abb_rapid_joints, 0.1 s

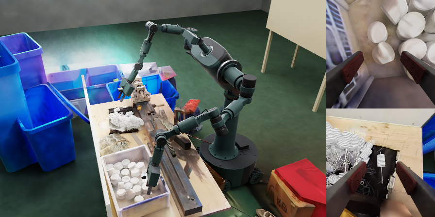R joints 52 86 98 76 23 -8 -35, 603 -276 118, 55 5 -83, 9 -100 0, 46. L joints -42 58 37 -46 -103 50 1, 655 572 83, 32 15 -93, -24 -94 -24, 59. Camera 928 1533 1268, -29 -77 -56, -94 35 0
T_ROB_R: MoveAbsJ [51.9,85.6,98.2,75.7,23.3,-7.5,-34.9], vmax, fine, tool0;
T_ROB_R: g_MoveTo 46.2;
T_ROB_L: MoveAbsJ [-42.4,57.8,36.5,-45.6,-103.4,50.4,1.4], vmax, fine, tool0;
T_ROB_L: g_MoveTo 58.9;

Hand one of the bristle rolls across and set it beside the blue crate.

T_ROB_R: g_MoveTo 45.7;
T_ROB_L: MoveAbsJ [-41.7,58.4,36.5,-44.6,-103.8,50.2,1.8], vmax, fine, tool0;
T_ROB_L: g_MoveTo 57.9;
